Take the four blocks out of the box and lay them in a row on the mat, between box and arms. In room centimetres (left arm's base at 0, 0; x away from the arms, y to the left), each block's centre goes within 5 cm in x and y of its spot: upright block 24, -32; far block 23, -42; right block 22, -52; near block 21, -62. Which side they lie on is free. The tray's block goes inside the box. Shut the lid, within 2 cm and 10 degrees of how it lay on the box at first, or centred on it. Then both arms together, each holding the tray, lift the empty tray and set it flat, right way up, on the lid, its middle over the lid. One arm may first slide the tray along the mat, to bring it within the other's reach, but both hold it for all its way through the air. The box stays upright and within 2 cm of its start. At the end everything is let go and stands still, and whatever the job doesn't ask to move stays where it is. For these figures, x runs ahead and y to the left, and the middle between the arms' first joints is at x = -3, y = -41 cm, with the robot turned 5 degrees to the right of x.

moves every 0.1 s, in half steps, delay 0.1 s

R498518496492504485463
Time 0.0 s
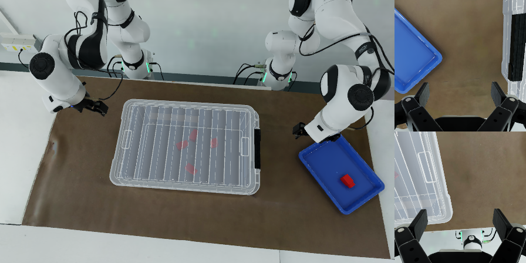C566 R401735374504599511402502520088e408685483 L603743351497600506402496519087e613687465

R493538491485508469463
R489564487475514448464
R481580492467518435481
R480586498462522430500
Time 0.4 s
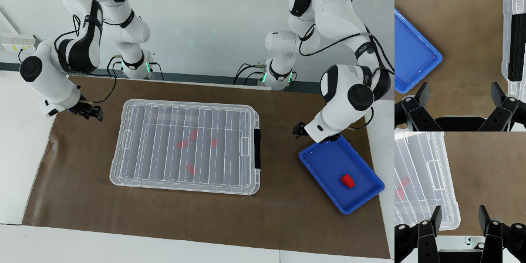C566 R401741370520598504405519524052e407685484 L603743351497600506402496519087e613687465

R482586504460522428500
R492582505460524426500
R498580504460524426500
R506576499458524428500
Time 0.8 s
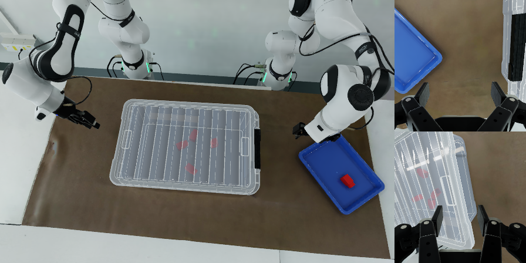C566 R397754367555581483423558527051e404684489 L603743351497600506402496519087e613687465

R508572497458524428500
R515570492460526430500
R517574488460526430500
R529574487462524430500
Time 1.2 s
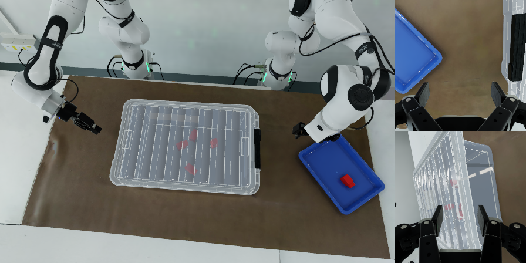C566 R399765366578549461455587520051e401684488 L603743351497600506402496519087e613687465

R535574488462522428500
R533560489467520439500
R529548489471518451500
R515524490481512470500
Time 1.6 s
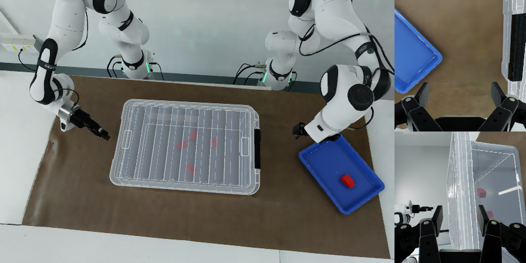C566 R405776365584512447490599507051e397688477 L603743351497600506402496519087e613687465

R507504491488508483500
R499488492491506493500
R497480494492506497500
R497480494494504499500
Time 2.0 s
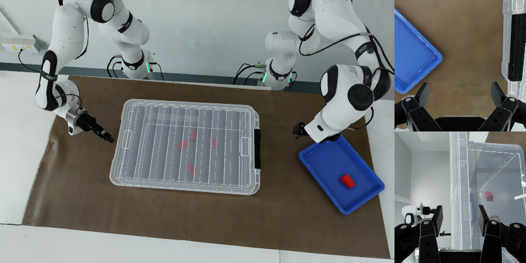C566 R406780365583502444500600503051e394691471 L603743351497600506402496519087e613687465

R498482496494504499500
R500484498494504499500
R500488500
R502496502
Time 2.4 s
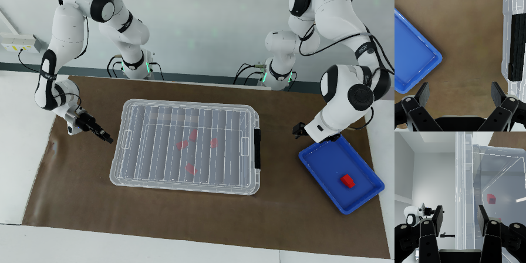C566 R406778364582500443500600500051e394691471 L603743351497600506402496519087e613687465

R502500504
R503502506
R502502504
hold
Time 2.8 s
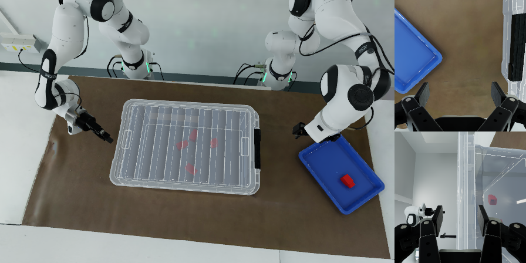C566 R406778364582499443501600499051e395690472 L603743351497600506402496519087e613687465

hold
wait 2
R514500499
R530502497
R544502497
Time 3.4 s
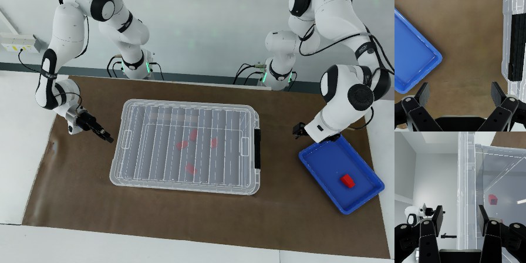C566 R407778364582499442501600499051e395690472 L603743351497600506402496519087e613687465

R554504498
R554506496
R552506497
R534504496502500504460
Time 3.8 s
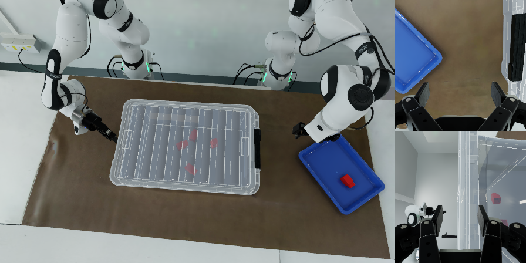C566 R414777364582498443502600499051e396689473 L603743351497600506402496519087e613687465

R520504498502500504460
R508504497502500504460
R502504496502502504468
R504502496502500504483
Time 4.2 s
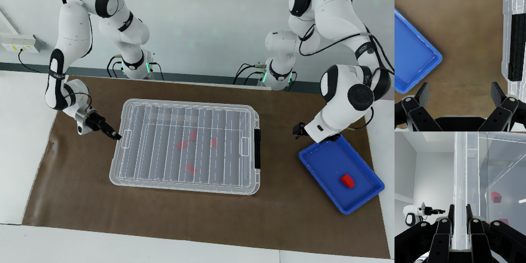C566 R417778364582498443502600499018e398689474 L603743351497600506402496519087e613687465

R504502496502500504483
R486500497502500504483
R470498499
R454498501
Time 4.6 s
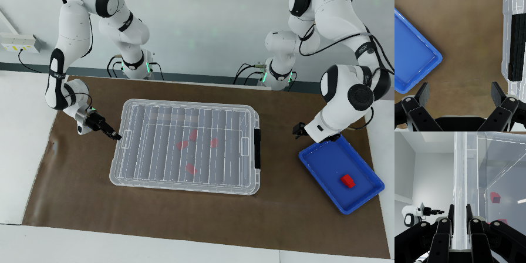C566 R417778364582499442501600500018e398689474 L603743351497600506402496519087e613687465

R438498502
R434496503
R434496505
R450498503502494500490
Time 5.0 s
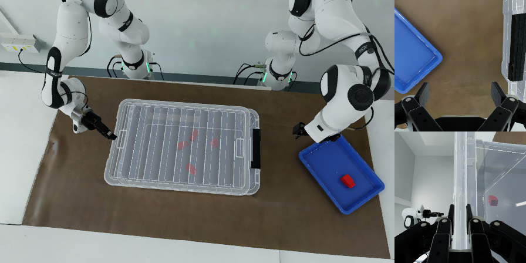C566 R411778364580500440499600499018e397689474 L603743351497600506402496519087e613687465

R464500502502492498490
R478502500504492498525
R484504500504492498525
R486504499504492498525
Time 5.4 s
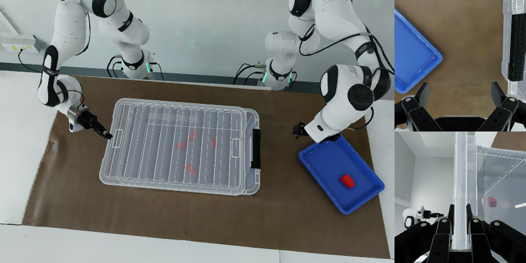C566 R407777365580500440499600499023e396689475 L603743351497600506402496519087e613687465

R486504499504492498515
R504508498504492498500
R526514497504494498500
R548516495
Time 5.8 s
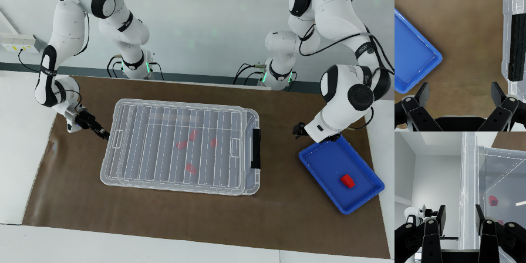C566 R406776365581500441500600499043e395689474 L603743351497600506402496519087e613687465

R566514495
R570510495
R568510493
R548508495500506500460
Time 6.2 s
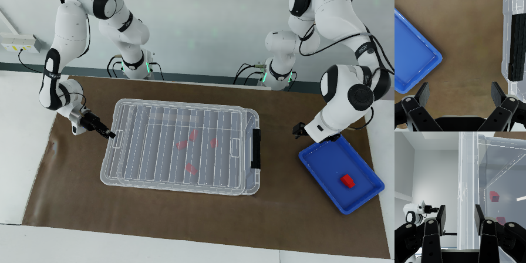C566 R413777364584500445500600500043e396689473 L603743351497600506402496519087e613687465

R530506497500508500460
R516504500500508500460
R510502501500508500476
R510502503500508500484
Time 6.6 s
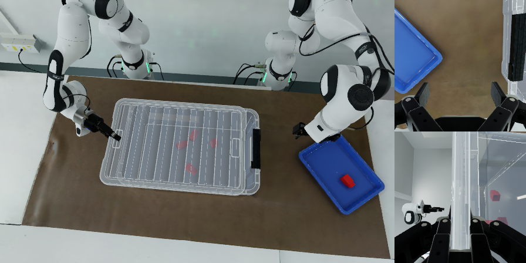C566 R416778363584500446501600500016e397689472 L603743351497600506402496519087e613687465

R510502503500508500484
R508494501500508498484
R506482499497506494490
R502470502499504488490
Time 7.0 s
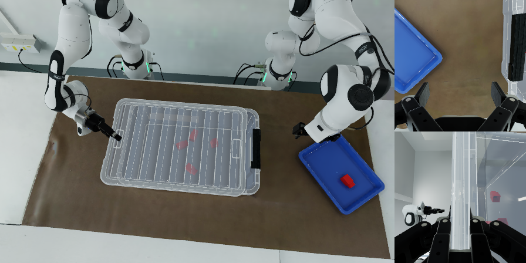C566 R417778364583499444502600500016e397689473 L603743351497600506402496519087e613687465

R498460500498502484490
R496450502498502478490
R494446503499500476490
R490448503499500476490
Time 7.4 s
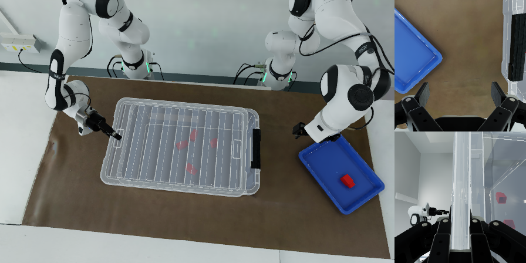C566 R417775363582494443507600499016e398689473 L603743351497600506402496519087e613687465

R488452503500500480490
R488462503500500484490
R490462503500500484490
R490462503498500484490
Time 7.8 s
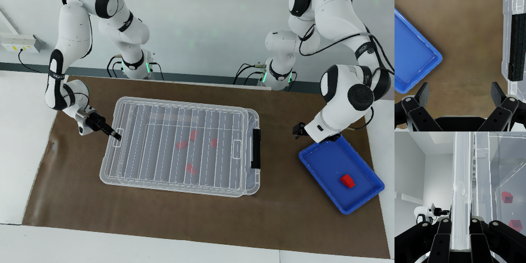C566 R417774363581492443510599500015e397689473 L603743351497600506402496519087e613687465

R490462503498500484490
R490462503498500484490
R490462503499498486490
R492466503499498488490
R494476503499500492490
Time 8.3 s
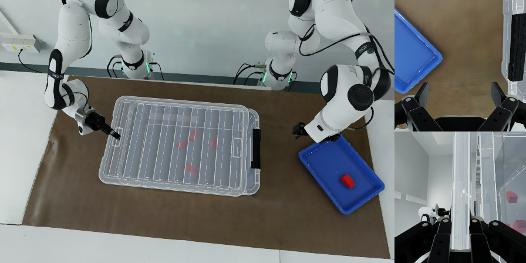C566 R417771364581488443514599499015e397689473 L603743351497600506402496519087e613687465

R498484500
R502492500
R502498500
R504500502
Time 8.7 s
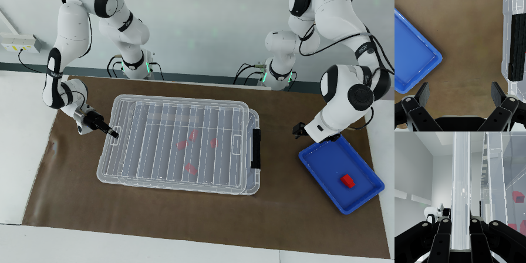C566 R416769364580485442517599499015e397689474 L603743351497600506402496519087e613687465

R504502502
R504504502
R502504502
R502504500
R502502500
hold
R478502500
R452500501
R408500502498498502490
R370500504
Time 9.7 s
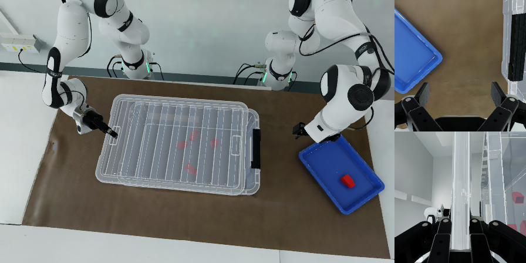C566 R413769364580485441517599499015e396689474 L603743351497600506402496519087e613687465

R336502505500492504490
R315510503500490504490
R309520500501490506490 L469508509500494500476
R311528498503488506490 L438518519500488498476
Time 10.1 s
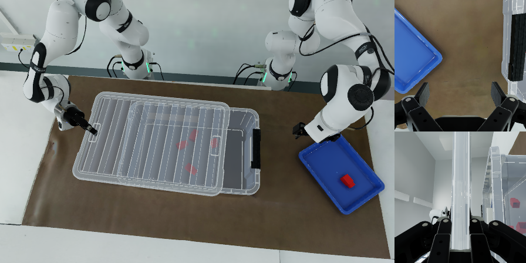C566 R391765366578485440516599496015e390691473 L603743351497600506402496519086e613687465

R315534497503486506490 L385532532498480498478
R317536497505486506490 L346544544496472498493
R315536499505486506490 L325550558494468497500
R315536501505484506490 L322548569494466497500
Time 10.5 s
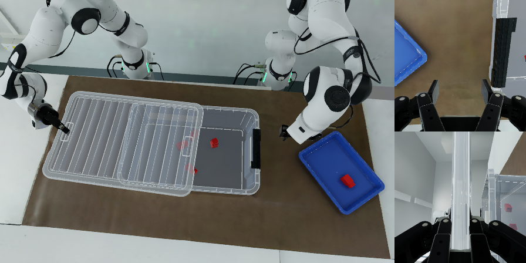C566 R363763366578485439515599495015e379698466 L586748353497600506401497510063e611687466

R315538503505484506490 L326548570494466497500
R316540505505484506490 L332546570494464497500
R334542505505484506490 L336546565494464497500
R350544504505484506490 L337548561494464497500
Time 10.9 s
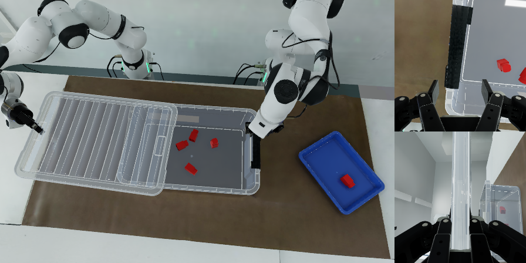C566 R335763366579487440513599495015e366710461 L557756362498600504400498494063e607686469

R383542500504486504490 L339554555494464497500
R409538497502488502490 L338562547493464495500
R445532494502490498490 L365592534495470494500
R469528493502492496490 L388618522496476496500
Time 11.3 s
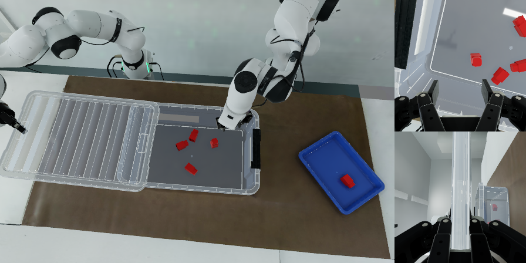C566 R318765368581491443509600497015e355722460 L531763372498600502403499477063e602687468

R485526493502494496490 L432644507498484496500
R491524495502494496490 L468658499498490498500
R492522499500496496490 L493640495498494498500
R490524499501496494490 L504614496
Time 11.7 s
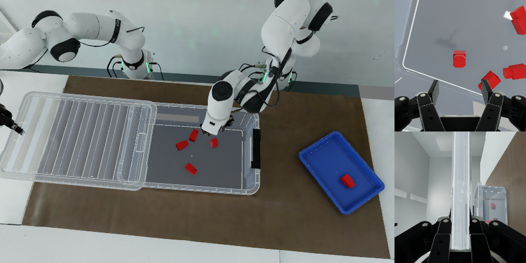C566 R316765367582491444509600497015e352726459 L519784375499600502405500470063e598690462

R490524501499496494490 L506566497
R492518501 L506528497496496498500
R494510501 L506502497494496499500
L506494495494496499500
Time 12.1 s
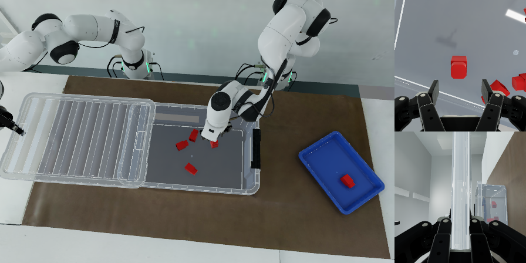C566 R315768367583489445512599497015e350729459 L519796375499600503405500470063e596692458

R500494498 L506494495494498499500
R504490498 L508494497494498497500
R504492500 L508496499
R504496500 L506496501
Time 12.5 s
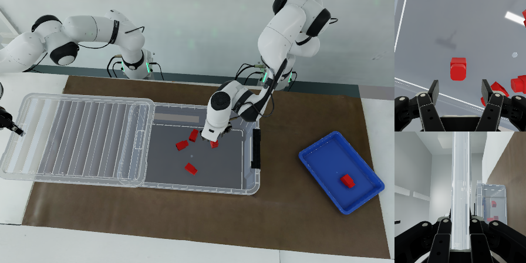C566 R315768367584489446511599497015e349731459 L519796374499600501405500469063e596692458

R504498500 L505496506
R504498500 L503498506
R504498500 L502498504
R504498500
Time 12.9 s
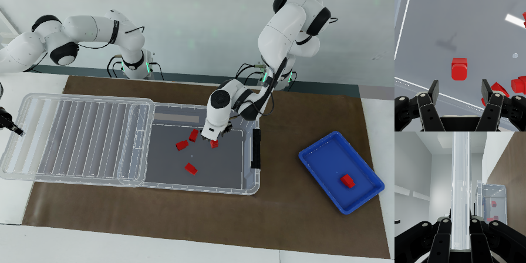C566 R315768367584489446511599497015e349731459 L520795374500600500405500469063e596691459

hold
hold
hold
hold
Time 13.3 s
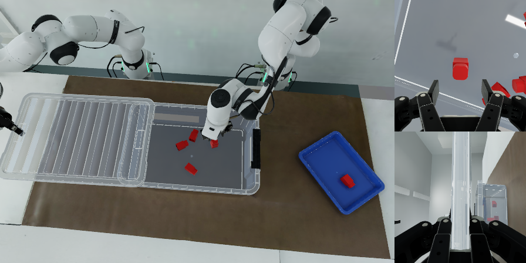C566 R315768367584489446511599497015e349731459 L520795374500600500405500468063e597691459

hold
hold
hold
hold
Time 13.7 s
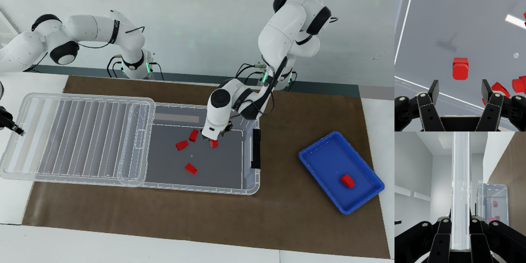C566 R316768367583488446512599497015e350730459 L520795374500600500405500468063e597691459

hold
hold
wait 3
L496532496
L495562492
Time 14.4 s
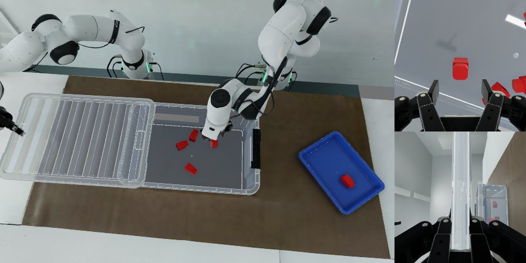C566 R315768367583489445512599498015e350730459 L520795374500600500405500469063e596691459

L493588493
L493606493
L493602495
L494592497
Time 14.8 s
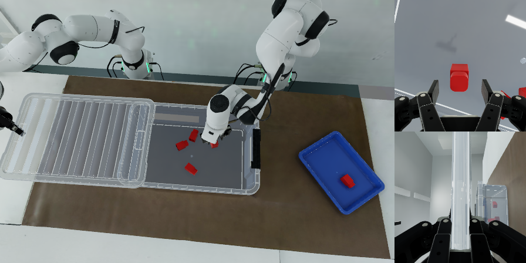C566 R315768367583489445512599498015e350730459 L520806374500600499405500469063e595693455

L496558496502498500460
L498530496502498500460
L498508496500498500460
L498498496500498500460
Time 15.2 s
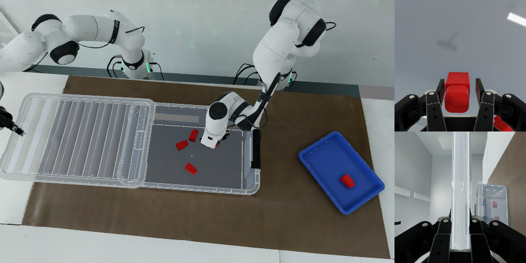C566 R315768367583489445512599497015e350730459 L519816374500600500405500469040e593696451

L498496496500498500467
L498496496500498500469
L498472496500498500469
L498448496500498500469
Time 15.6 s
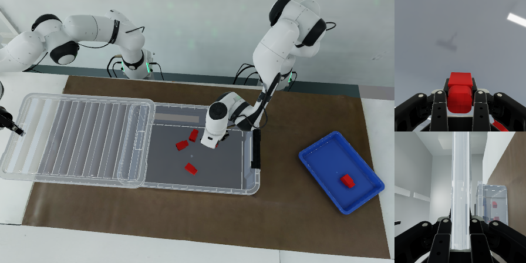C566 R315768367583489445512599497015e350730459 L519815374500600500405500469030e593696451

L500414500
L505386506
L505388512
L504402518
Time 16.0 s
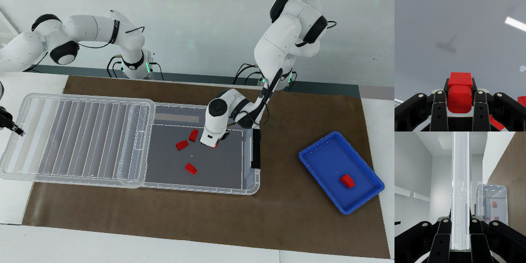C566 R315768367583489445512599497015e350730459 L519805371501600498405500468030e594694453

L500438522506500501490
L498470522508502503490
L496492523508502503490
L496500521510502503490
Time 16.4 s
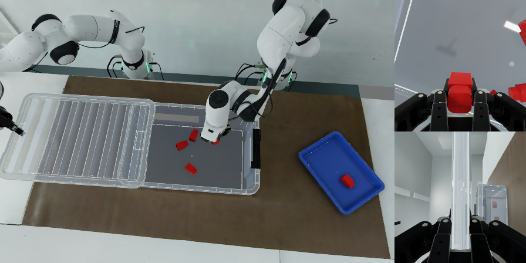C566 R315768367583489445512599497015e350730459 L519795371501600496405500467030e596692458

L496500521510502503490
L496500521510502503490
L497498514508504503490
L499498508504504502490
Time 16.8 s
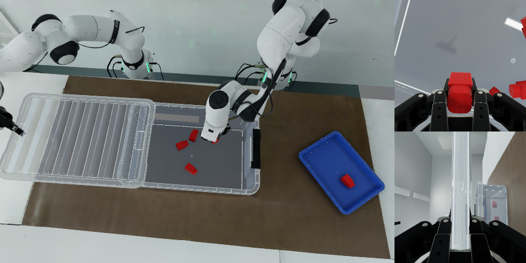C566 R315768367583489445512599497015e350730459 L519796373501600499406500467030e596692458

L502496502
L502496500
L502496498
L504498498
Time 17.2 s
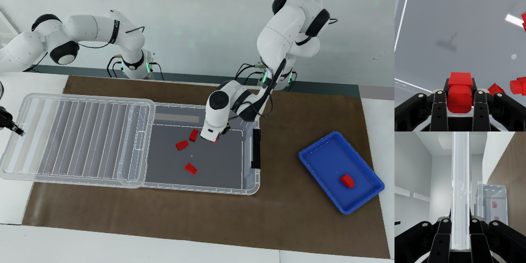C566 R315768367583489445512599497015e350730459 L519795373500600500405500468030e596692458

hold
hold
hold
hold
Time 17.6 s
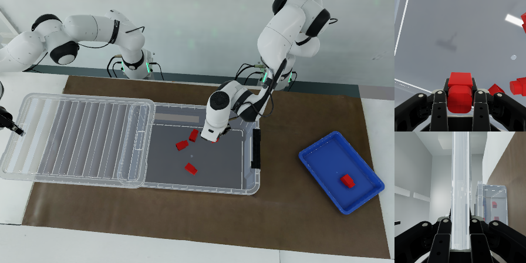C566 R315768367583489445512599497015e350730459 L519795373500600500405500468030e596692458

hold
L500468502
L500436500
L500384500
L502344500
L509332531498506500490
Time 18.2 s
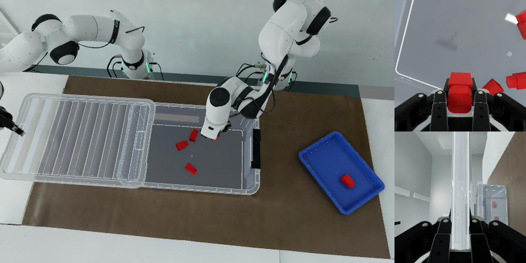C566 R315768367583489445512599497015e350730459 L519786373500600501405500468030e597691461

L518336560498510500490
L531390607498520500490
L545438644498528500490
L558482667498534500490
